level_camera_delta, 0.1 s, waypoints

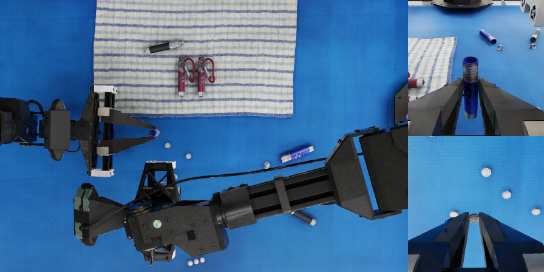R -56 800 -116, 6 100 3, 1 -3 100, 7. L -85 790 3, 100 1 -3, -3 0 -100, 12. Camera 860, 1 100 0, 100 -1 0

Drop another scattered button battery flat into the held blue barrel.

R480430575498502504497 L500500500500500501488
